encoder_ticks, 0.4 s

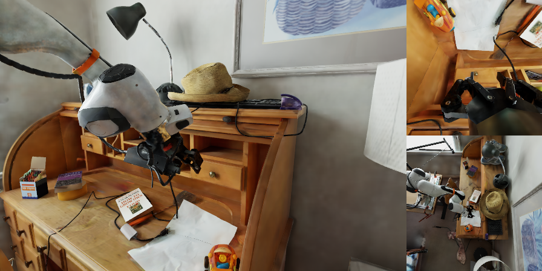R joints -63 24 43 -118 31 171 -62, 669 -267 245, 65 6 -76, -7 100 2, 70. Camera 238 -663 464, 77 61 -20, 62 -79 0
1331,2323,2535,703,2402,3993,1346,70

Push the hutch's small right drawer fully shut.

1251,2255,2591,637,2448,3959,1286,89
